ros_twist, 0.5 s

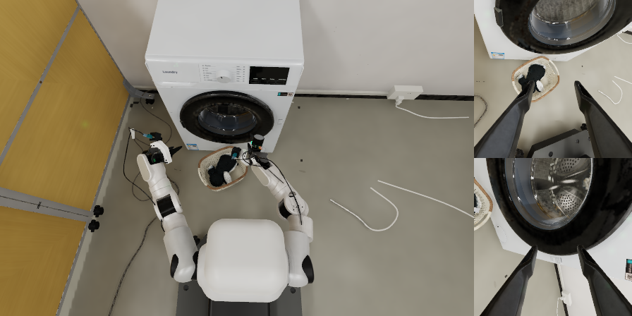R 480 -23 623, 82 24 -52, 56 -16 81, 41. L 418 282 653, 66 -41 -63, -12 -89 45, 41. Camera 61 9 1528, 35 2 -94, 5 -100 0

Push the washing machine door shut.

right_twist: {linear: {x: -0.152, y: -0.062, z: -0.055}, angular: {x: 1.11, y: 0.71, z: 0.62}}
right_gripper: {position: 0.041}
left_twist: {linear: {x: 0.000, y: 0.000, z: 0.000}, angular: {x: 0.00, y: 0.00, z: 0.00}}
left_gripper: {position: 0.041}
